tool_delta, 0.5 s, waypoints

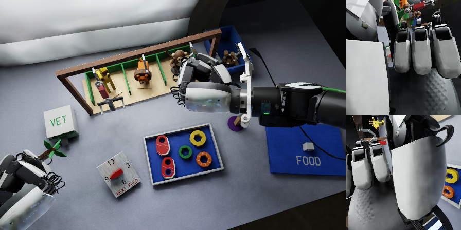R 45 465 317, -27 42 86, 95 0 30, 12, tips 23 92 78, 27 57 84, 23 74 8, 41 72 -2, 58 70 -13. L -310 486 103, -35 57 74, 92 5 40, 11, tips 34 -90 67, 36 -56 74, 15 -76 6, 30 -74 -6, 46 -72 -18. Camera 636, 0 93 37, 100 0 0

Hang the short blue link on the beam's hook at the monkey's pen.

R492500506500499500488t500500500i500500500 L500500500500500500489t500500500i500500500r500500500
